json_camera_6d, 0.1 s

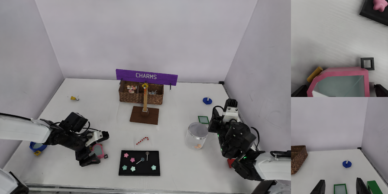R 303 58 674, 13 -65 74, 99 11 -8, 40. L -223 244 733, 44 55 71, 38 61 -70, 91. Camera 691, 2 -74 -67
{"right": {"position": [0.303, 0.058, 0.674], "rotation": [0.027, -0.749, -0.662, 0.991, 0.108, -0.082], "gripper": 0.040}, "left": {"position": [-0.223, 0.244, 0.733], "rotation": [0.815, -0.576, -0.062, 0.375, 0.607, -0.700], "gripper": 0.091}}

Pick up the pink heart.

{"right": {"position": [0.302, 0.058, 0.674], "rotation": [0.027, -0.749, -0.662, 0.991, 0.108, -0.082], "gripper": 0.040}, "left": {"position": [-0.219, 0.242, 0.739], "rotation": [0.807, -0.587, -0.065, 0.397, 0.620, -0.677], "gripper": 0.091}}
